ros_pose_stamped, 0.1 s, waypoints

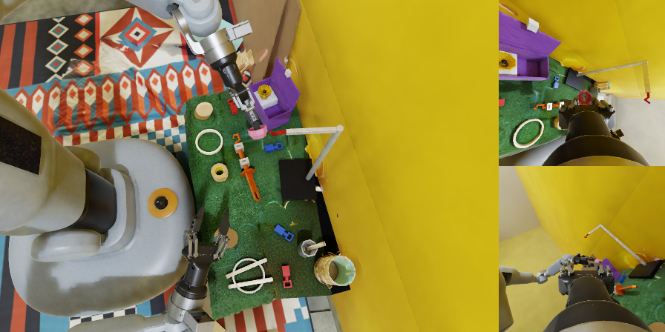R 370 -109 212, 45 83 32, 75 -16 -64, 64. L 509 96 185, 30 -71 -64, 11 -64 76, 37. Camera 422 -247 848, 7 34 -94, 98 -19 0
right_pose: {position: {x: 0.3703, y: -0.1086, z: 0.2116}, orientation: {x: -0.573, y: -0.094, z: -0.499, w: 0.643}}
right_gripper: {position: 0.0635}
left_pose: {position: {x: 0.5086, y: 0.0964, z: 0.1847}, orientation: {x: 0.897, y: 0.114, z: 0.116, w: 0.411}}
left_gripper: {position: 0.0372}

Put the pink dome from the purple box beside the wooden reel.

right_pose: {position: {x: 0.3719, y: -0.1087, z: 0.2115}, orientation: {x: -0.571, y: -0.093, z: -0.499, w: 0.645}}
right_gripper: {position: 0.0624}
left_pose: {position: {x: 0.4385, y: 0.0067, z: 0.2178}, orientation: {x: 0.732, y: 0.091, z: 0.103, w: 0.667}}
left_gripper: {position: 0.0414}
